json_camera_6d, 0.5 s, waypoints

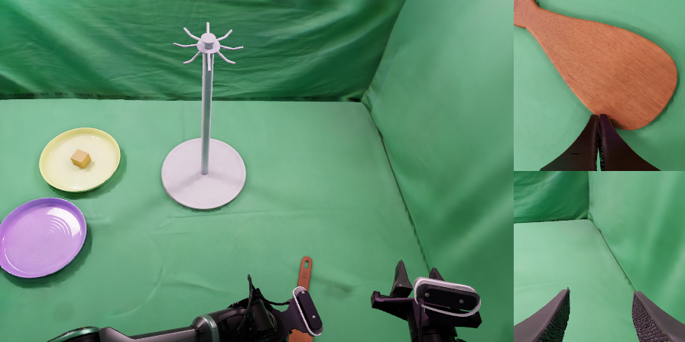R 274 176 684, 15 -58 80, 98 18 -5, 50. L 35 332 813, 13 45 88, 35 81 -46, 0. Camera 878, 11 -52 -84
{"right": {"position": [0.274, 0.176, 0.684], "rotation": [0.113, -0.792, -0.600, 0.982, 0.181, -0.055], "gripper": 0.050}, "left": {"position": [0.035, 0.332, 0.813], "rotation": [0.927, -0.372, 0.057, 0.354, 0.812, -0.464], "gripper": 0.000}}

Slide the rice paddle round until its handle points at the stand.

{"right": {"position": [0.274, 0.176, 0.684], "rotation": [0.113, -0.792, -0.600, 0.982, 0.182, -0.055], "gripper": 0.050}, "left": {"position": [0.083, 0.355, 0.809], "rotation": [0.943, -0.331, -0.018, 0.282, 0.830, -0.482], "gripper": 0.000}}
